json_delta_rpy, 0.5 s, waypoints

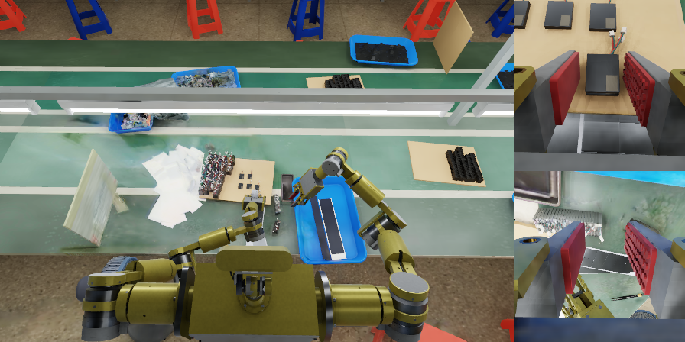R 495 -164 123, -7 41 -91, -99 -17 0, 30. L 564 5 34, 64 -5 -76, -8 -100 0, 33. Camera -151 -10 1369, 54 1 -84, 1 -100 0

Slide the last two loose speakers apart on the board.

{"right": {"position": {"x": 0.9, "y": -0.9, "z": 0.1}, "rotation": {"roll": 0.2, "pitch": 0.1, "yaw": -0.2}}, "left": {"position": {"x": -0.1, "y": -0.1, "z": 3.4}, "rotation": {"roll": -0.1, "pitch": 0.3, "yaw": -0.2}, "grip": 0.41}}
